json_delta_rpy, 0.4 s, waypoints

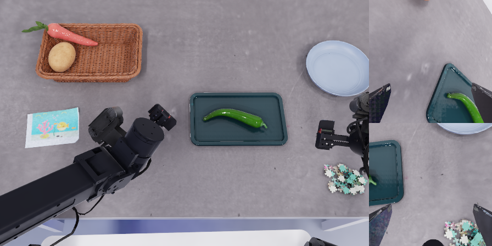R 272 -376 168, 55 -4 -83, -13 -99 -4, 88. L 319 59 134, 75 -18 -64, 37 -69 63, 88. Camera -4 -3 848, 41 -2 -91, -3 -100 1

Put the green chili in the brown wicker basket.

{"right": {"position": {"x": 10.0, "y": -40.1, "z": 11.7}, "rotation": {"roll": -6.1, "pitch": 15.0, "yaw": -3.5}}, "left": {"position": {"x": 44.1, "y": -125.3, "z": -15.3}, "rotation": {"roll": -17.3, "pitch": 21.5, "yaw": 5.1}}}
